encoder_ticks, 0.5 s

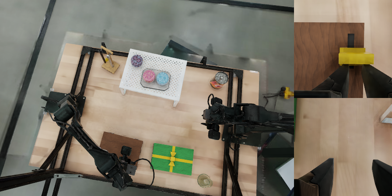R joints 1 54 59 -66 1 1, -1 -244 218, 0 46 -89, 100 0 0, 33. L joints -38 121 96 -51 -11 -33, -274 81 87, -2 -31 -95, -100 7 0, 11. Camera -198 -5 1147, 27 4 -96, 16 -99 0
2065,2664,2716,1294,2060,2064,33,1613,3430,3144,1471,1920,1671,11

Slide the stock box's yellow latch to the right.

2065,2664,2716,1294,2060,2064,34,1624,3453,3179,1461,1920,1683,10
